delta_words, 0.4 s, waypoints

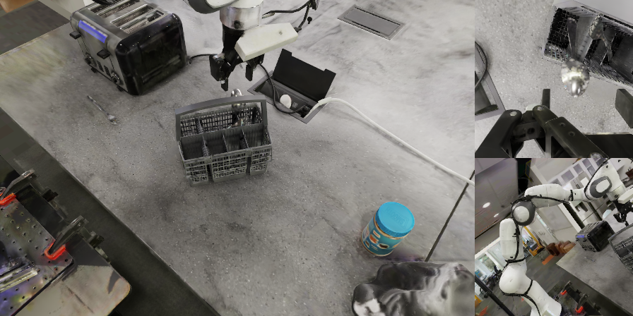R 0 560 660, -4 100 0, -82 -3 -56, 69. Camera 750, 0 80 60, 100 0 0

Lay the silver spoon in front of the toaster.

R right 2 down 61 near 5 tipnear 1 cw 1 close 1
